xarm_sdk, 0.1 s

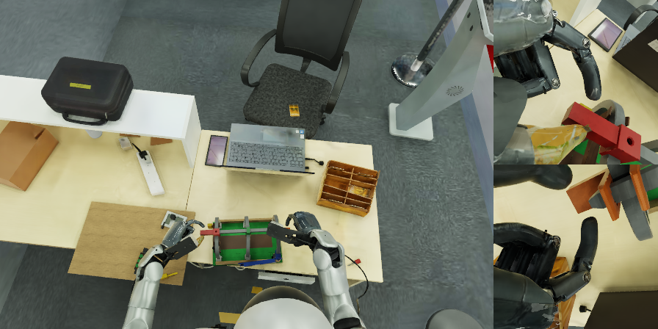R 414 -100 161, -1 38 -92, 99 11 3, 29, tips 27 109 126, 18 144 135, 2 107 74, -19 110 78, -39 109 74. L 388 200 178, 14 -86 -50, -99 -14 -3, 27, tips 55 -112 115, 58 -146 129, 28 -105 68, 7 -114 72, -12 -119 68. Camera 74 43 1320, 46 1 -89, 5 -100 1
right.set_servo_cartesian([414.3, -100.1, 161.2, 178.0, -22.4, 97.0])
right.set_gripper_position(266)
right.move_thumb(26.8, 108.8, 126.1)
right.move_index(18.1, 143.7, 135.4)
right.move_middle(2.0, 107.1, 74.0)
right.move_ring(-19.5, 110.0, 77.8)
right.move_little(-39.5, 108.6, 74.2)
left.set_servo_cartesian([388.3, 200.4, 178.1, -176.1, -60.0, -85.2])
left.set_gripper_position(240)
left.move_thumb(55.4, -112.4, 114.5)
left.move_index(57.8, -146.2, 129.0)
left.move_middle(28.4, -105.2, 67.6)
left.move_ring(7.3, -114.3, 72.1)
left.move_little(-12.4, -119.5, 68.2)

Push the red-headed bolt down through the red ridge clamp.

right.set_servo_cartesian([410.4, -124.4, 176.1, 176.8, -19.2, 98.9])
right.set_gripper_position(301)
right.move_thumb(27.1, 109.6, 125.6)
right.move_index(18.1, 143.5, 135.4)
right.move_ring(-19.5, 110.0, 77.7)
left.set_servo_cartesian([378.4, 228.8, 191.6, -178.5, -61.5, -84.6])
left.set_gripper_position(356)
left.move_thumb(55.3, -109.6, 116.4)
left.move_index(59.2, -151.0, 129.5)
left.move_ring(7.3, -114.3, 71.9)
left.move_little(-12.4, -119.5, 68.1)
